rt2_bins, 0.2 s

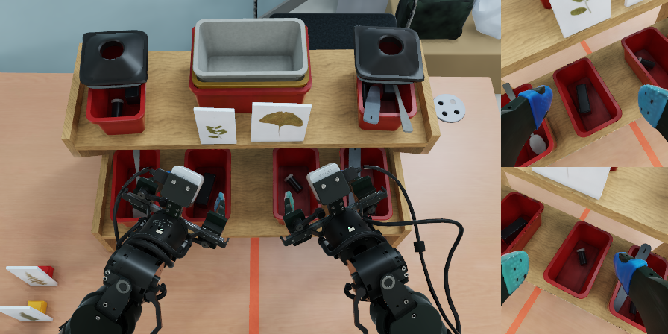R 335 -99 322, 82 31 -48, 41 -90 12, 71. L 334 84 322, 82 -31 -48, -42 -90 -14, 71. Camera 25 -3 1019, 45 0 -90, 0 -100 0

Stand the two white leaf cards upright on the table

0 136 129 156 121 134 144 75 137 127 156 136 134 113 77
